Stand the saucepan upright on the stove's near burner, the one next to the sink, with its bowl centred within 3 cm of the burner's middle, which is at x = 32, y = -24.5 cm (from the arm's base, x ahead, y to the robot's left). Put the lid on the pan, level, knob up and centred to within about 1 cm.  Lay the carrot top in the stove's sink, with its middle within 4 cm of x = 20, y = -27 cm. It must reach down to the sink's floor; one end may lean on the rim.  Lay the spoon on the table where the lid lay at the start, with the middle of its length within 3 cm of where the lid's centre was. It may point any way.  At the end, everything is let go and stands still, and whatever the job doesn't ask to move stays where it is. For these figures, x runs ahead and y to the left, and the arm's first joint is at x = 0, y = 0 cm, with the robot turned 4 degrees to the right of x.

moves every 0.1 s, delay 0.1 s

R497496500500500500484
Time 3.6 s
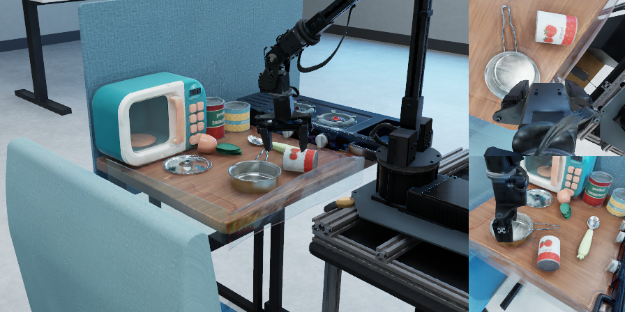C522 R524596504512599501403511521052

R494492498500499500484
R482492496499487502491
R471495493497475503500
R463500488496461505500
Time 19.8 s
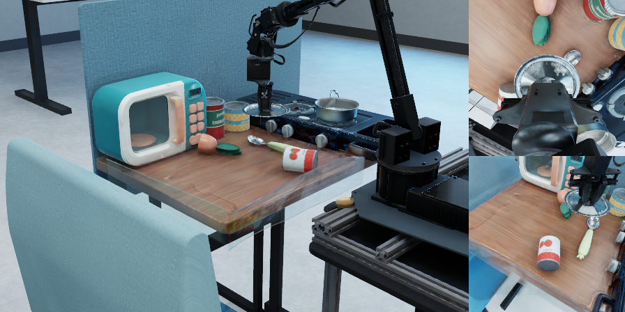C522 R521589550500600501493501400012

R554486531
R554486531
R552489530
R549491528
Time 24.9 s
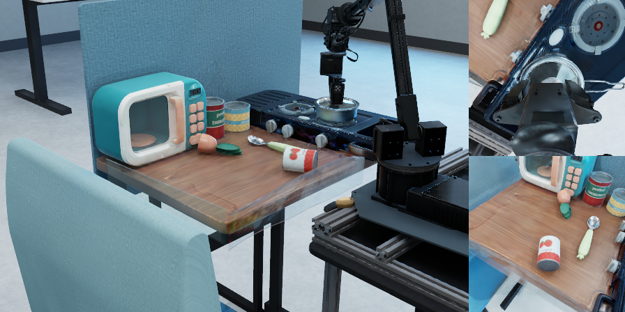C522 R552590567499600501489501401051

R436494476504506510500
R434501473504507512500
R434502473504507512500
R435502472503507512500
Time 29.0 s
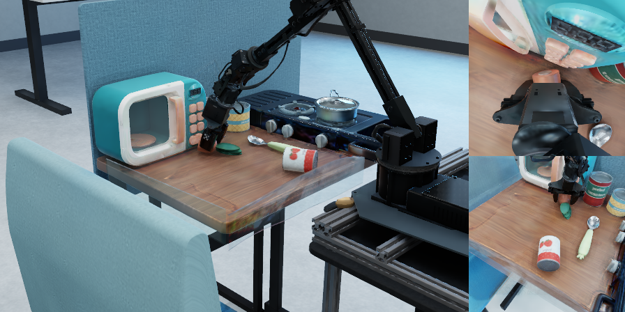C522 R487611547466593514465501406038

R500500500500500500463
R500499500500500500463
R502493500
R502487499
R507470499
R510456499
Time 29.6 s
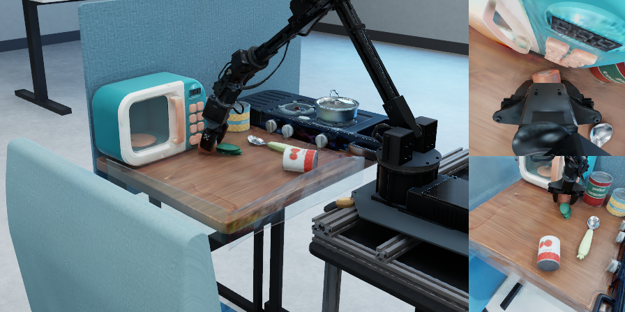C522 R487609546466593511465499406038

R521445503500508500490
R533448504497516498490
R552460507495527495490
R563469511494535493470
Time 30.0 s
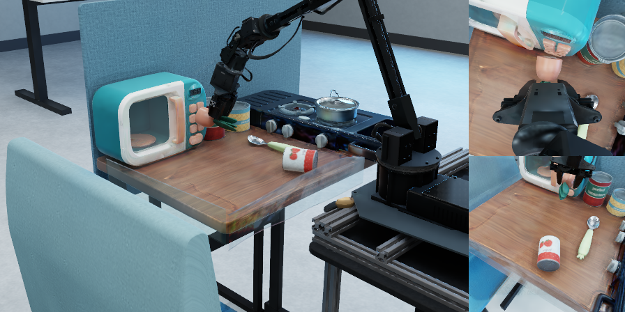C522 R497590546471595513446495416011

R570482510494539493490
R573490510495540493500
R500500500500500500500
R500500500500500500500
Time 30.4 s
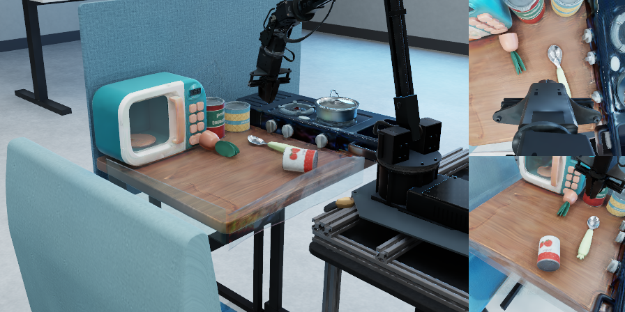C522 R518586549484598516418496443000

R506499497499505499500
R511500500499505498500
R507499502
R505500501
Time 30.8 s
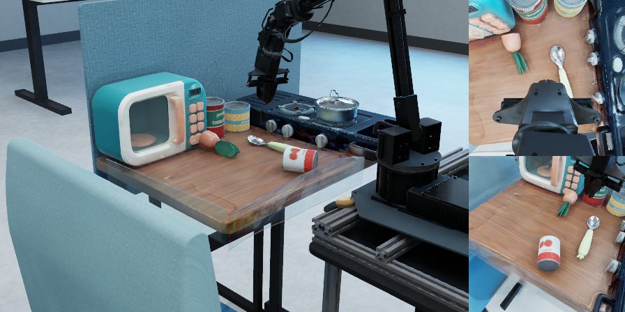C522 R515586548484598515417495444000

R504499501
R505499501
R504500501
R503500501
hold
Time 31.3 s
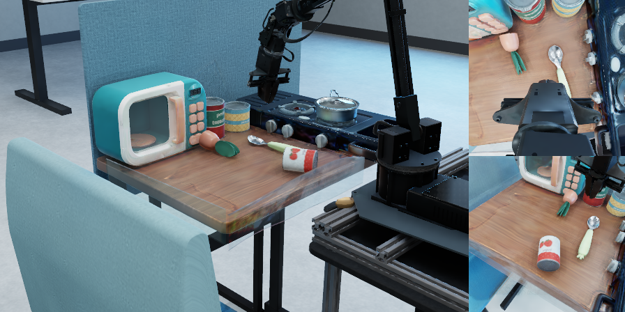C522 R516586549484598515417495444000

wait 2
R498496501500500500540
R495492502500500500540
R483497502502498501540
R471503502504496503522
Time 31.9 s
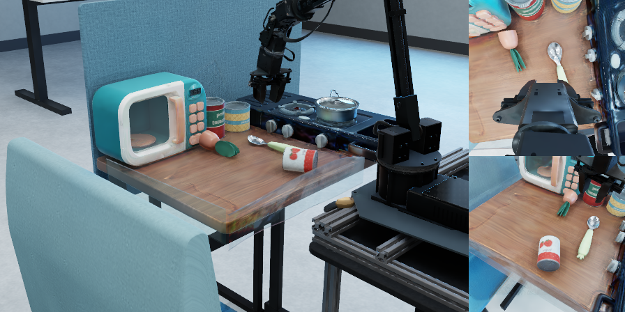C522 R516585549485598515416495446043

R460514499507490504509
R452521497510485504500
R456527496509485503500
R462528497508487502500
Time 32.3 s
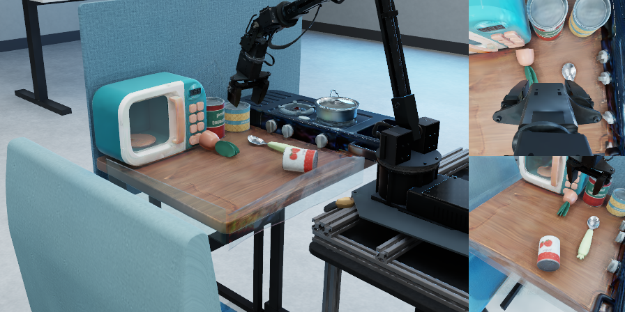C522 R502590549477594524423498436051

R472527500505491501500
R478527501501495500500
R486522501
R491516501
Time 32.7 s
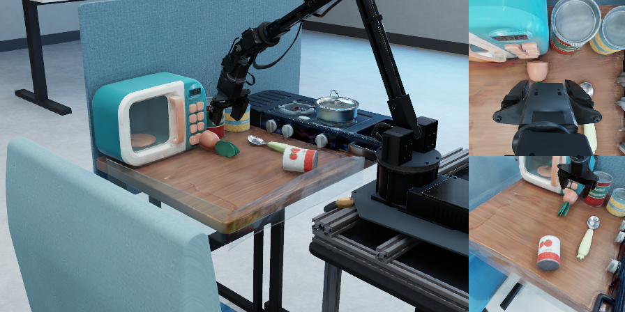C522 R495600551475593526427500431051

R493507500
R494504499
R495502498
R495501498
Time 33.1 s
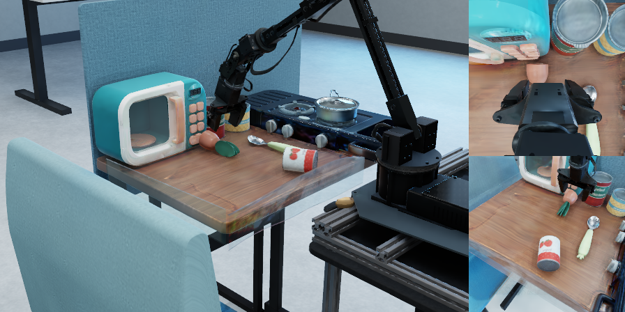C522 R494601551475593526427500431051

R495501498
R495501498
R496501499
R498501499
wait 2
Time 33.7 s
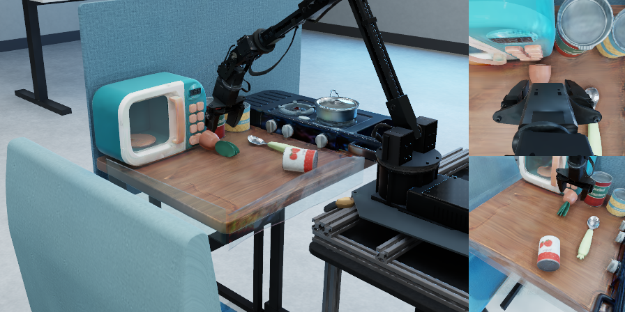C522 R493601551474593526428500430051

hold
R497502500
R496504500
R492510500
R490514500
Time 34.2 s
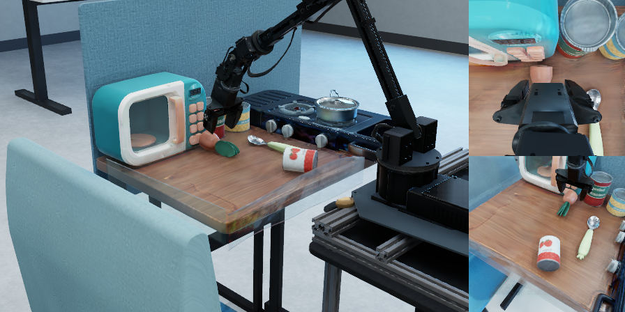C522 R491603551474593526429500429051

R490518501500500500500
R492519503
R495517503500500501500
R497514503
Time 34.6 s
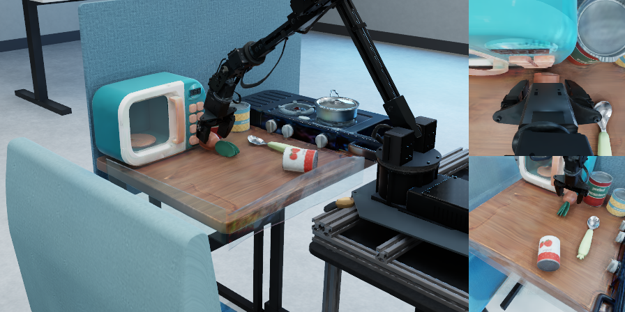C522 R488610552473593527430501428051

R498509502
R499506502
R499502501
hold
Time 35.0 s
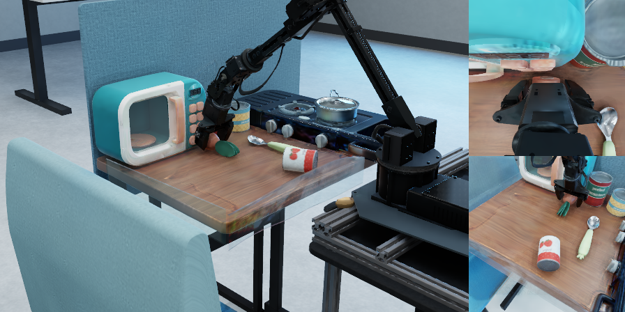C522 R487612553473593527430501428051

hold
hold
R500500500499501500460
R500500500499501500460
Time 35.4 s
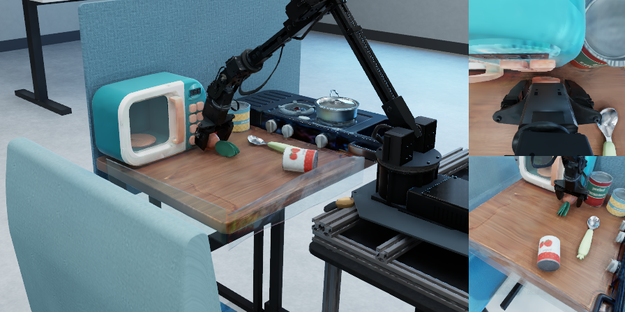C522 R487612553473592527430501428039

R500500501500501500462
R501501500500500500463
R500501500500500500463
R501500500500500500463
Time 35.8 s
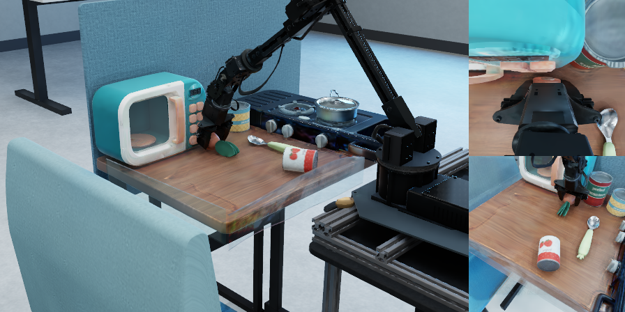C522 R487612553473592527430501428038

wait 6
R500494500
R501488499
R504473498
R507460496
R515449497499505500490
R524447499498509500490
R539458501497517499490
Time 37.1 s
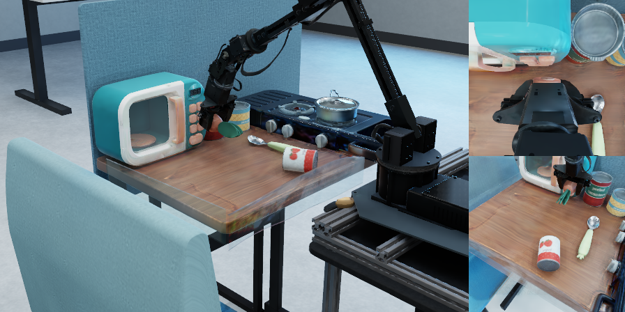C522 R491596549475594524429499430038

R552466505496524498490
R562478506495528497490
R566486507495530496490
R570491508496531496490
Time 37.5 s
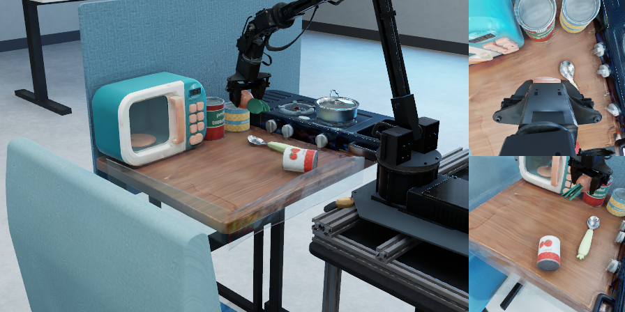C522 R512588551488596524408498460038

R570492508498531496490
R571492507499531495490
R570492506499531495490
R570492506501532495490
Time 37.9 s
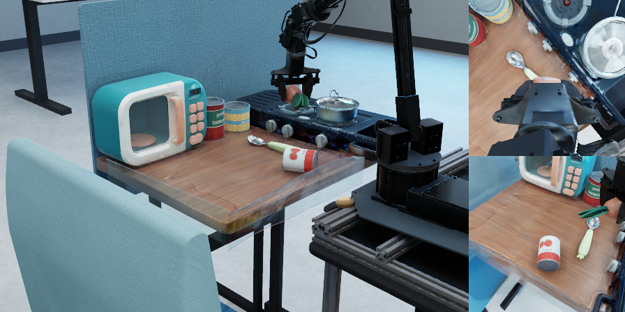C522 R538587553504598522400504500038

R570492506502532495490
R570493504503531495490
R569494504504530495490
R564500503505528495490
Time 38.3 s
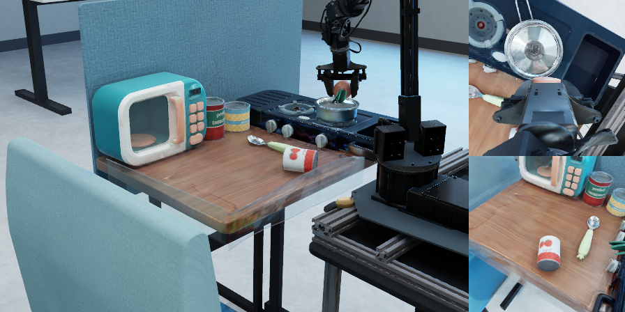C522 R564585556520596520409510541038

R559506503505527495490
R547520501504523496490
R538529500504519496490
R525539498501512497490
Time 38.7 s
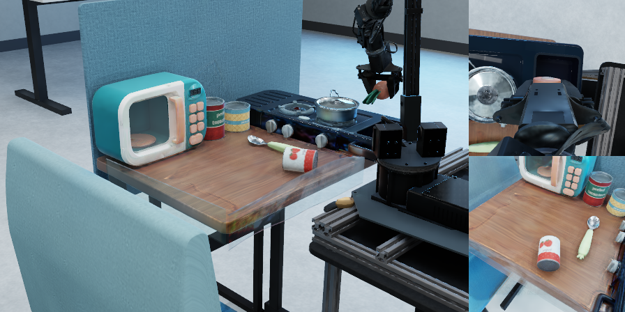C522 R582589557532592520427511568038

R516539497500508498490
R509535497499504499490
R505531497
R503525497
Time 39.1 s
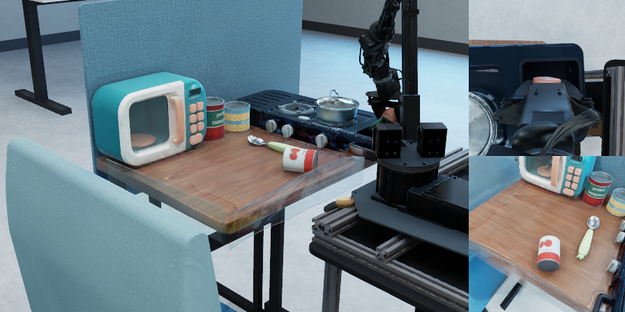C522 R586603558535592519432511572038

R503520497
R503513498
R503509498
R502505498
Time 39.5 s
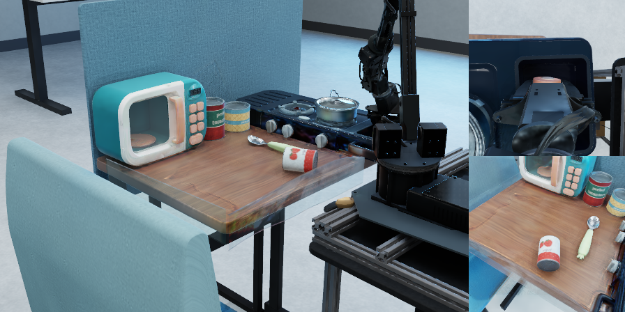C522 R586608558535592519432512572038

R503502498
R502501498
R502500498
R503500498
R503500499
R502500499
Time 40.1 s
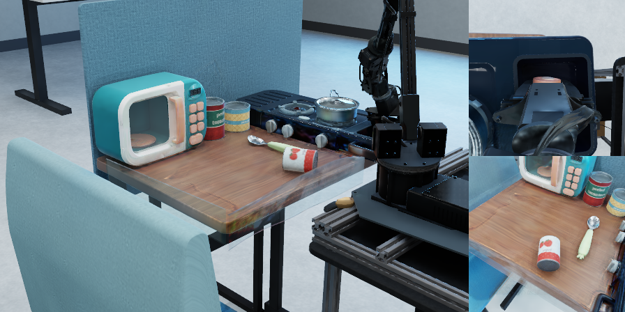C522 R586609557536592518432512572038

hold
hold
hold
hold
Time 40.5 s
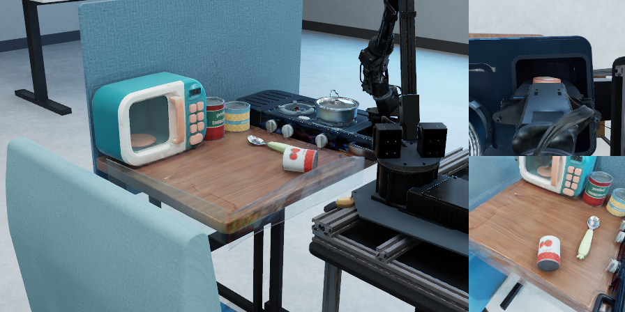C522 R586609557536592518433512573038

hold
R500500500500500500514
R500500501501500500509
R500500501500500500508
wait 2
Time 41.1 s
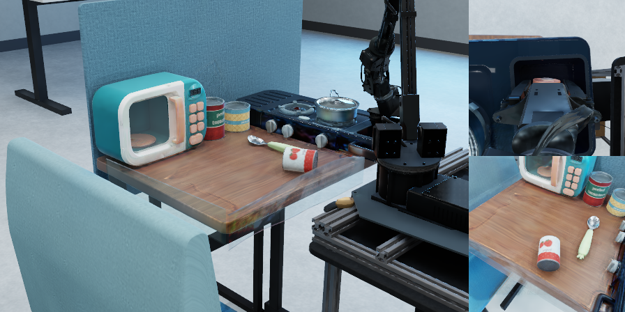C522 R587609557536592518433512573046

hold
R500493500
R500487500
R498471502501500500500
R496457502
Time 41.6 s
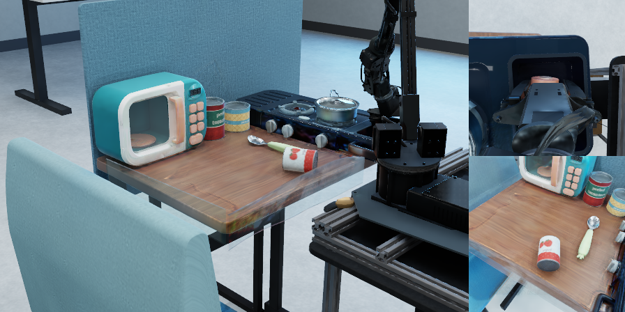C522 R587607555536592514433515573046

R488452503504508504500
R480454503506516507500
R467466501507522510500
R456475500508526512500
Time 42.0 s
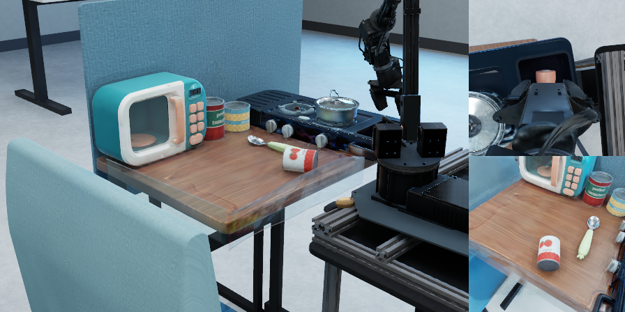C522 R581591555532594512450506587046

R444488497506530513500
R437495496505534514500
R430501494504537514500
R428503493502539514500
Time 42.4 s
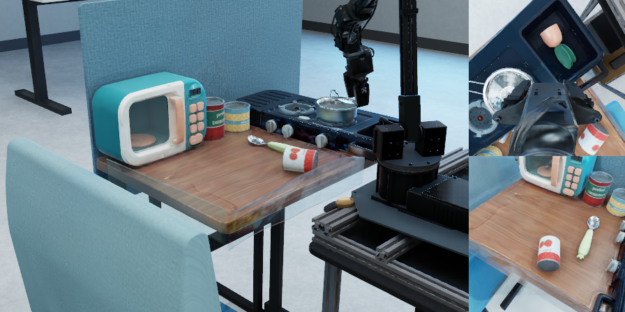C522 R559588554518598508503492600046

R430508492500537514500
R434513492498536512500
R447522493497527509500
R457529494497518506500
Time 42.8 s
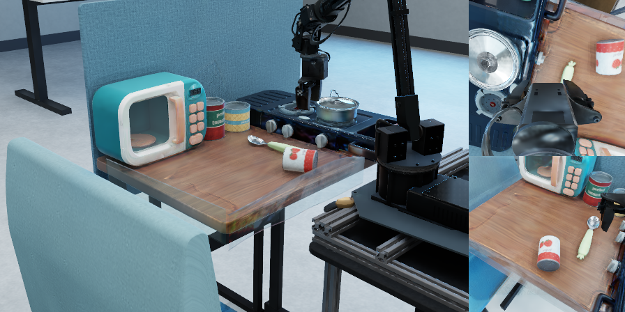C522 R535592551503600502553497585046

R474533496498509503500
R484534498
R493526497
R496518497
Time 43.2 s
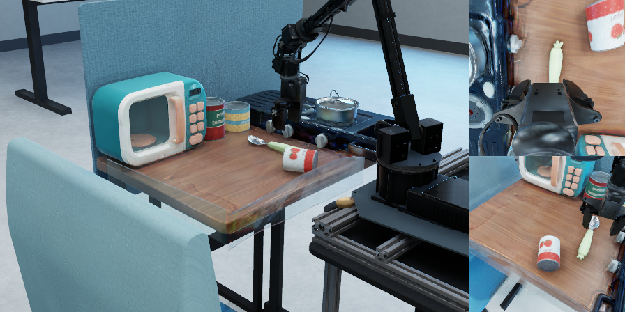C522 R528603552500600502559499581046

R498508498
R498504498
R497502498
R498502497
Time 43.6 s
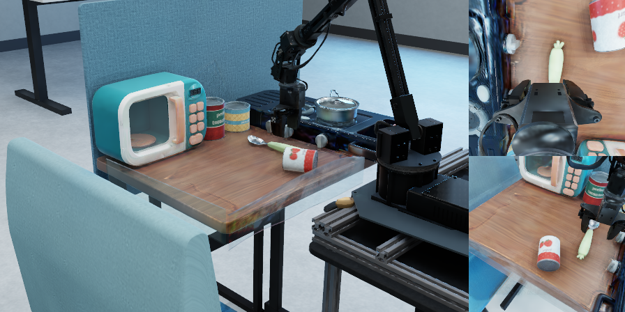C522 R528605552500600502559499581046

R497502498
R497502497
R498501499
hold
hold
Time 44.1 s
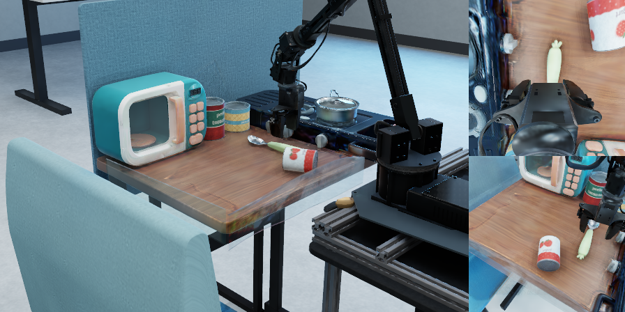C522 R527605551500600501559499580046

hold
R500504500
R500507500
R500513499
R500518499
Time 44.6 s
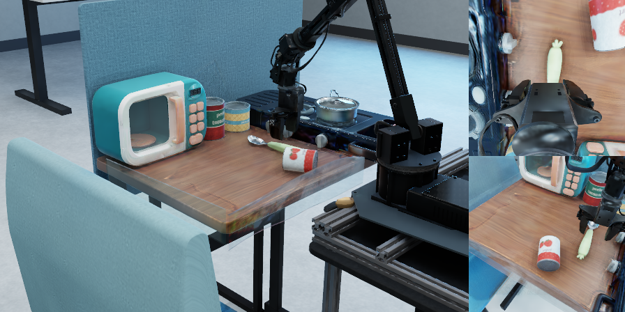C522 R527607552499600502560499580046

R501519499
R500517499
R500511499
R500507498
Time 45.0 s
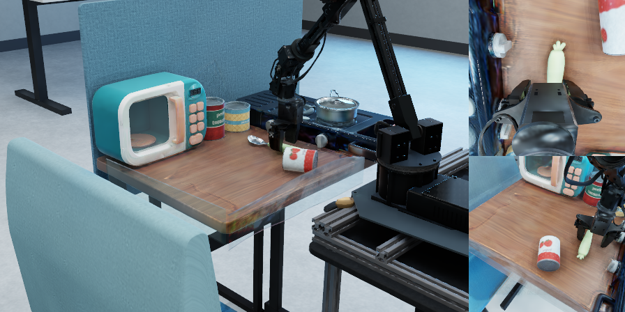C522 R527614552500600501560499580046

R500503499
hold
hold
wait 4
R500501500499500500460
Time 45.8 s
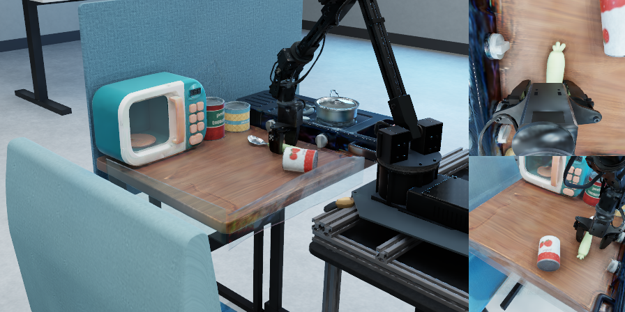C522 R527614551500600501560499580046

R500501500500500500460
R501500500500500499467
R501500501500500500481
R501500500500500500481
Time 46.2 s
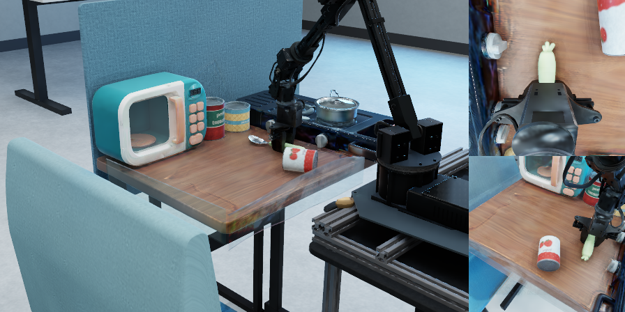C522 R526614551499600501560500580020

R501500500500500500481
R500494500
R500488501
R496476499
R492465498
R482464495502491501490
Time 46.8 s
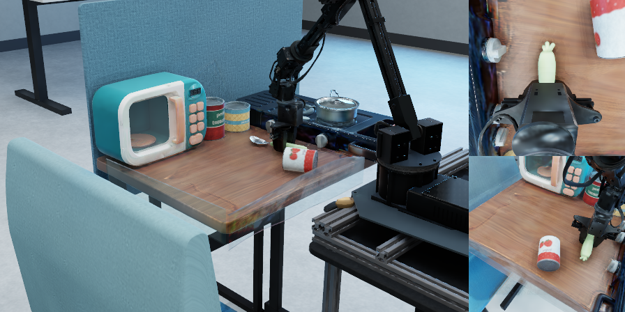C522 R527611549501600496561502579020

R472466493503481501490
R460477486502469501490
R455485482502462502490
R448491477501457502490
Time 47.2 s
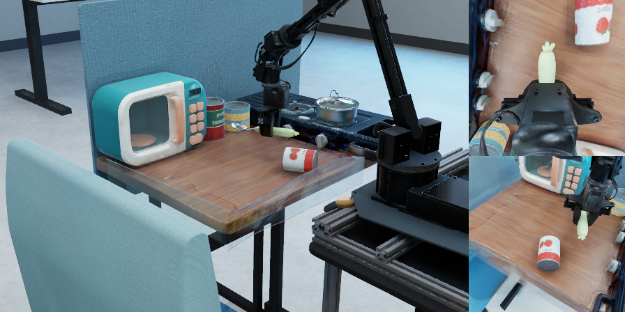C522 R515603544501600498530502595020

R443495474501454501490
R445499474501468500490
R449503474500485500490
R458509479500494500490
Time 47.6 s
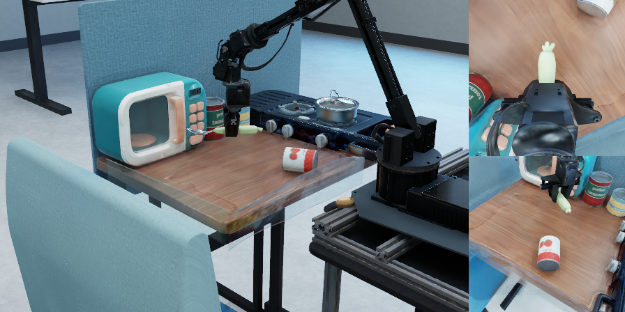C522 R494601535499600499487501599020

R464514483
R475520488
R482522492
R489519497
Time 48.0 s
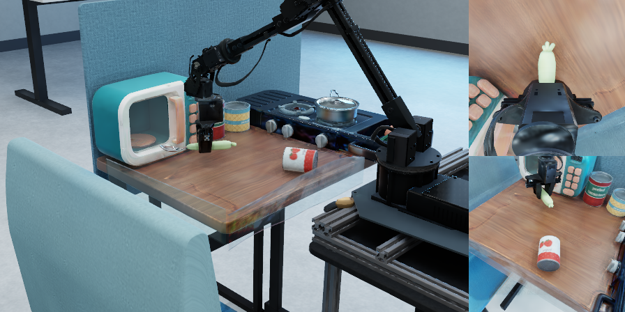C522 R485609530501600498485502599020

R493516500
R495509500
R496505500
R495500500
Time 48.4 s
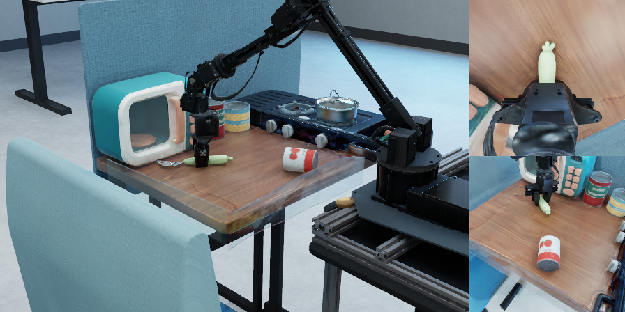C522 R484614531501600498485502599020

R496499499
R497498499
R497498499
R497498499
R497498499
R498499499
R498499500
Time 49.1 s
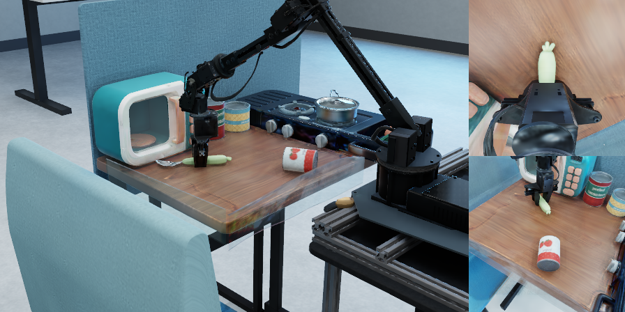C522 R483614531500600498485502599020

hold
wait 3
R499499500500500500515
R500499500500500500515
R500499500500500500512
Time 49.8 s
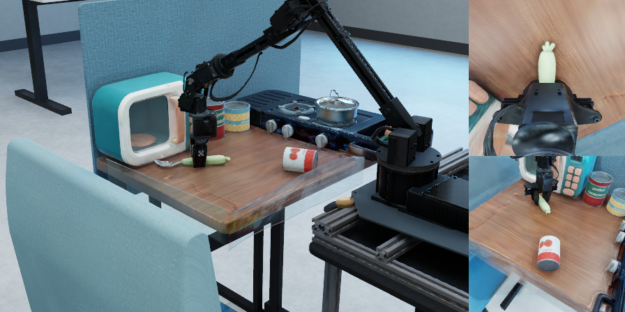C522 R482614531500600499485501599032

hold
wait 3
R501495500
R500489500
R500478499
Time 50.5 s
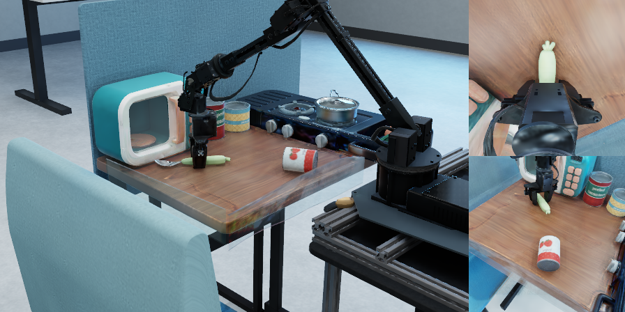C522 R483614531501600498485502599033

R501470498
R500463497
R501464494
R504468490
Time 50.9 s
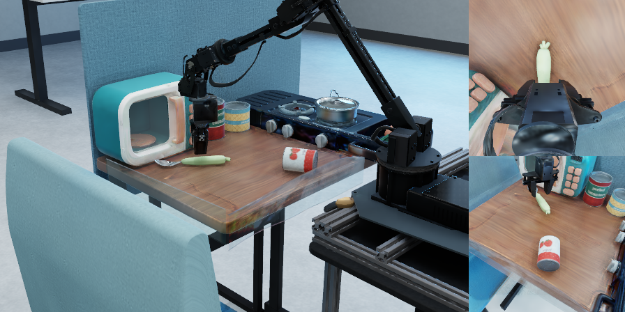C522 R483603529501600498485502599033

R505472487
R504480488
R504488491
R503494495
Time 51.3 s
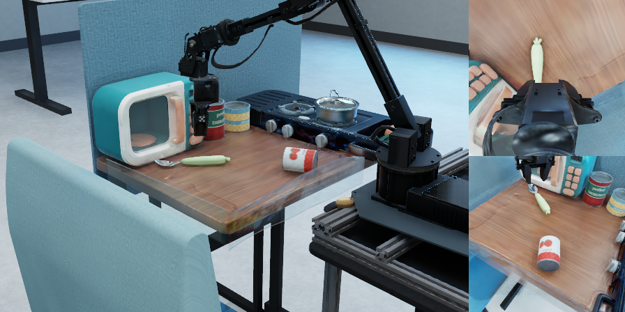C522 R484595525499600499484501599033

R502497498
R501498499
R502499499
R502499500
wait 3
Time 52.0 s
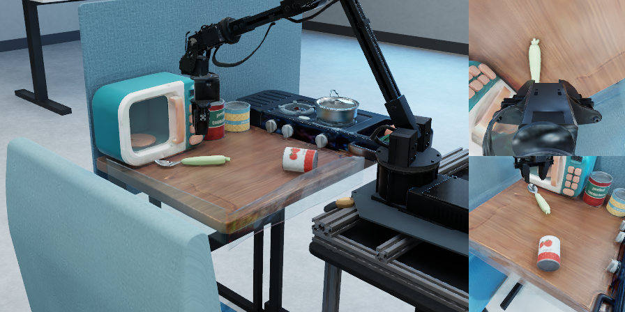C522 R484594525499600499484501599033

hold
hold
hold
hold
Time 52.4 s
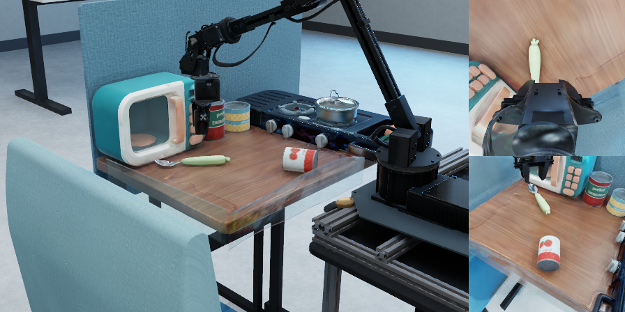C522 R484594525499600499484501599033

hold
hold
hold
hold
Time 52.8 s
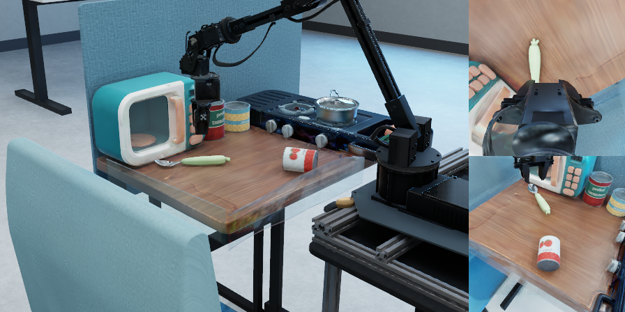C522 R484594525499600499484501599033

hold
hold
hold
hold
